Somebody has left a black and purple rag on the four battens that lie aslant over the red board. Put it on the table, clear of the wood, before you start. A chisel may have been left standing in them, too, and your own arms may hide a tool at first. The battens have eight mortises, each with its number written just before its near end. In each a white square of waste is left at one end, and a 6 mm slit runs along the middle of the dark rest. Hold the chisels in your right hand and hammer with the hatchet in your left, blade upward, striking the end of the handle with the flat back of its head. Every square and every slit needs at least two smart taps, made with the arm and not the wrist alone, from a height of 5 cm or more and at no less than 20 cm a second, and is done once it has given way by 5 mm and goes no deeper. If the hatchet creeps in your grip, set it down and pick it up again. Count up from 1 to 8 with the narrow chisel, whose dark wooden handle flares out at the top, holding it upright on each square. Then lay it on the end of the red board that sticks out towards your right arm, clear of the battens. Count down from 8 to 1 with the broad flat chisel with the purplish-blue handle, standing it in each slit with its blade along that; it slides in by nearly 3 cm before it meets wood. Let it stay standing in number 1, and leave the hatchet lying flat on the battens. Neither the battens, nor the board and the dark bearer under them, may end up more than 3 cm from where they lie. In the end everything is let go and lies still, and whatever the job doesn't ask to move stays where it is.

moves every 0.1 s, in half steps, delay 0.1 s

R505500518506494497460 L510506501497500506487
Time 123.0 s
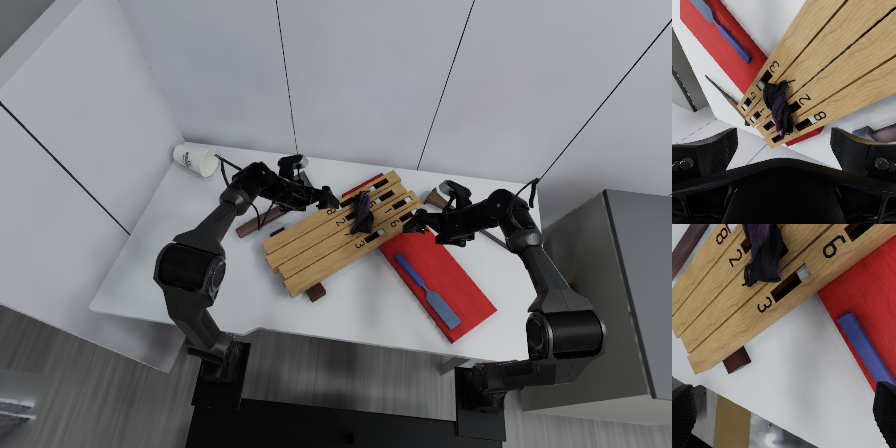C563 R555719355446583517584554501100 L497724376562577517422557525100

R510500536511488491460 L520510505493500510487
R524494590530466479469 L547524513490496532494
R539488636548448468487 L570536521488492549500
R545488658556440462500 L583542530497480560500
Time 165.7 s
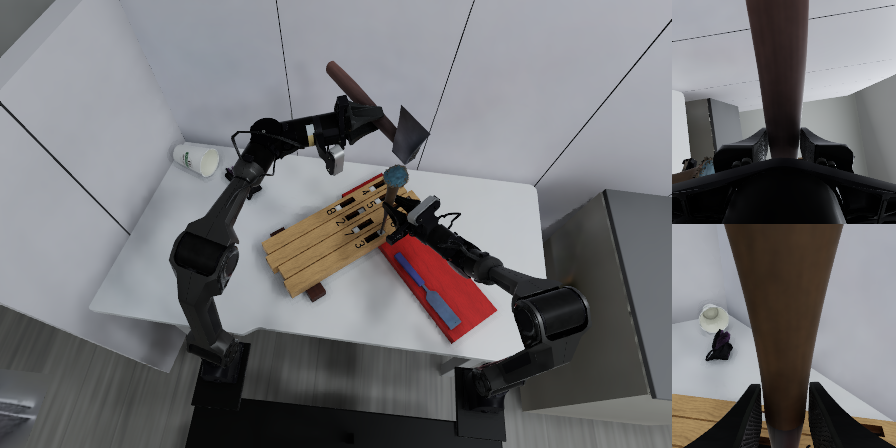C563 R536714376433514573573498568026 L527658388597497525501401485034

R499504507 L505610515474500511490
R497504506 L508670521457500518490
R499504504 L510710525449500521490
R497506506 L505594513479500511490
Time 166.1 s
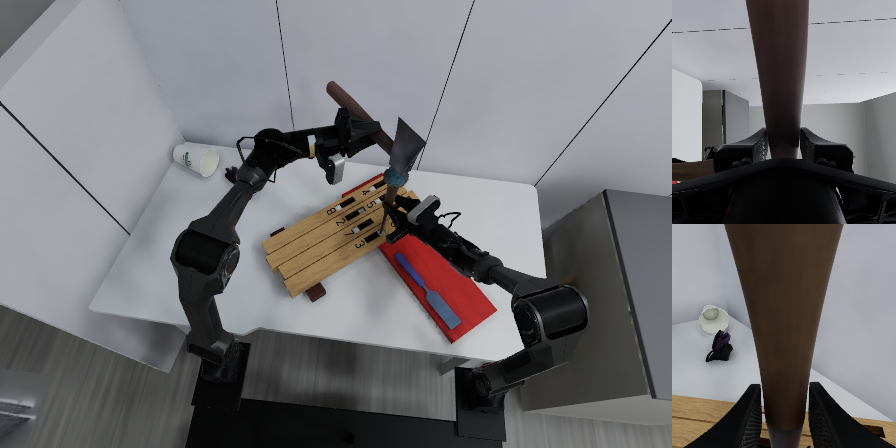C563 R536714376433514573573499568026 L527674390597506525506400500034

R497508506 L500462497513500498490
R497502503 L495372482546502494490
R497502503 L493318472557502488490
R497502503 L499410477527504492490
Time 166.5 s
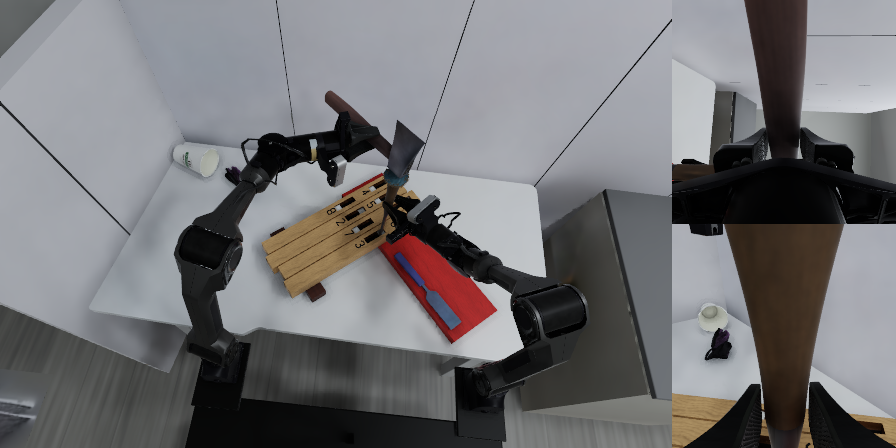C563 R536715376433514573574499568026 L527674392596506528506400500034

R497502503 L504528487494506503490
R497502503 L512656505461506516490
R497502503 L515738519445506525490
R497504500 L510618509475504515490
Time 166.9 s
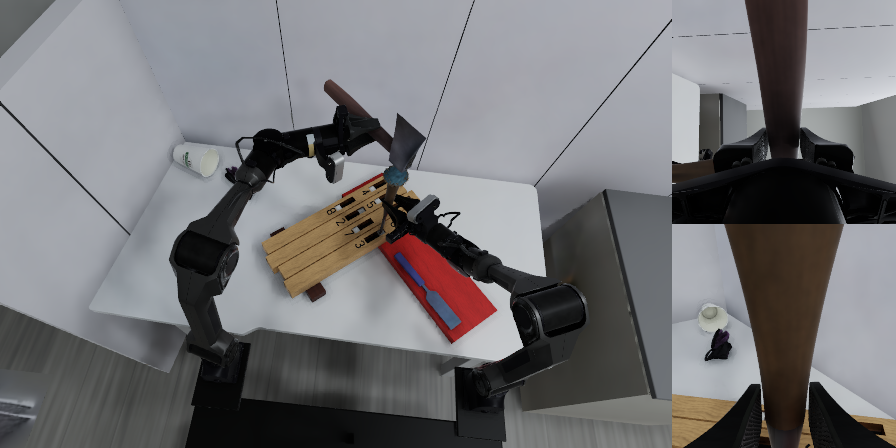C563 R536715377433514573574499568026 L526674391596505527505400501034

R497504500 L502462491514504499490
L498364476552504496490
L496310466563504487490
L500402473529506492490
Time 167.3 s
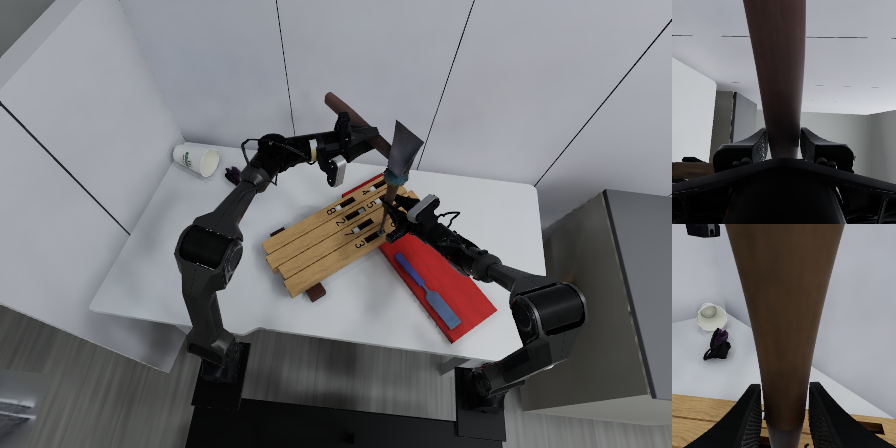C563 R536715377433514573574499568026 L527675393596506528506400501034

L505526486494506503490
L513656504461506516490
L518738519443506527490
R501496499 L510618509475504515490
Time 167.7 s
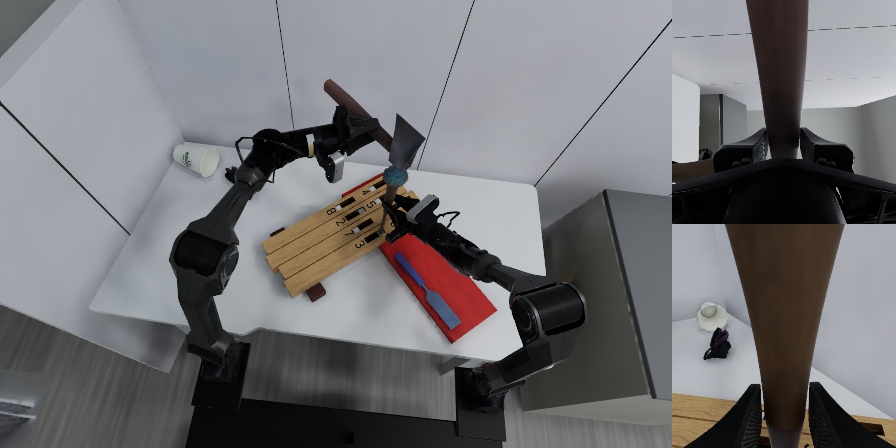C563 R536715377433514573573499568026 L526674391596505527505400501034

R503492497 L504462490514504499490
R501492496 L502392477545506498490
R501492496 L500366473546506494490
R501492496 L500394473532506491490
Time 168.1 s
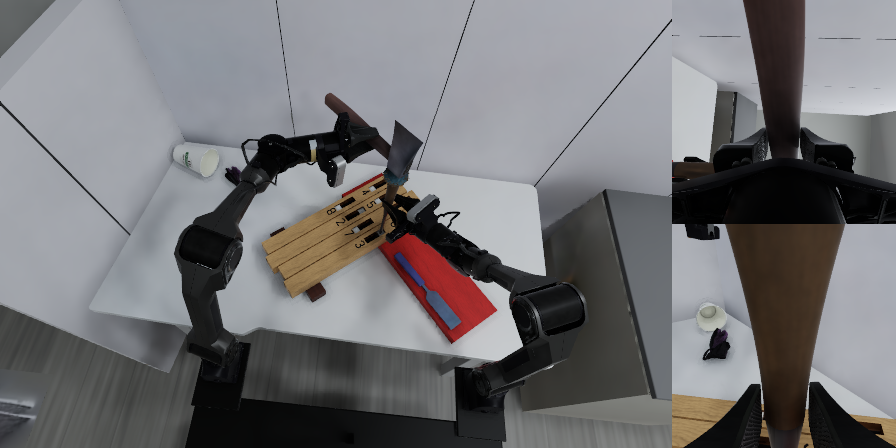C563 R536715377433514573574499568026 L526677393596507528507400502034

R501492496 L503438476518506495490
R500492497 L505478483508506500490
R500492497 L507498490504506501490
R500492497 L507500490504506501490
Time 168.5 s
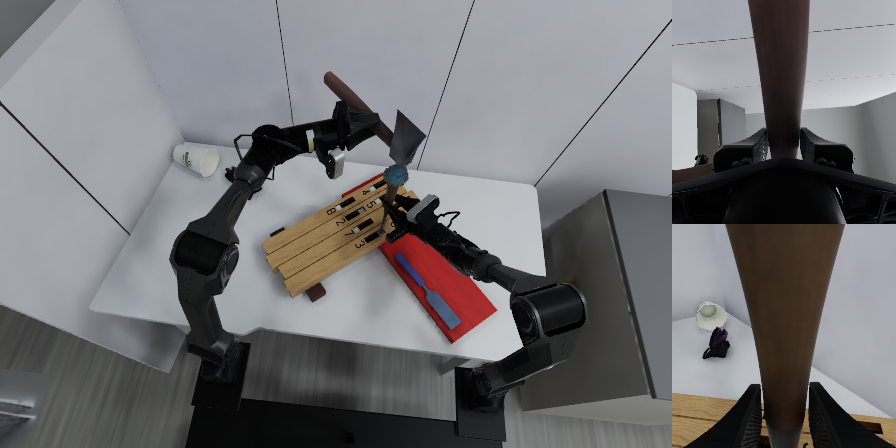C563 R537715377433515573574498568026 L526665391596501528503400492034

R500492497 L507500490504506501490
R499494499 L507500490
L505500494
L504500496
